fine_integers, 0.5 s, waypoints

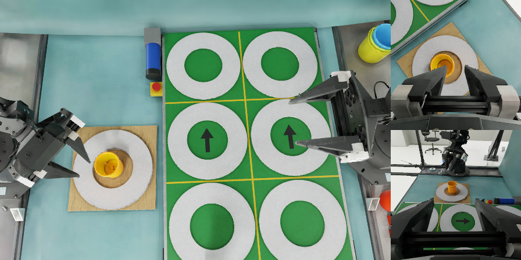R -7 -183 273, -3 99 -12, 100 3 2, 67. L -47 240 153, -35 -45 -82, -79 61 0, 29. Camera -160 -4 769, 28 0 -96, -4 -100 -1
-710,-18307,27298,-12684,-13257,-11420,6660,-4730,24025,15347,11355,-23059,3508,2920

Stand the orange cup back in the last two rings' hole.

-718,-18308,27306,-12676,-13242,-11407,6660,-4494,23716,16359,11352,-23012,3722,3040
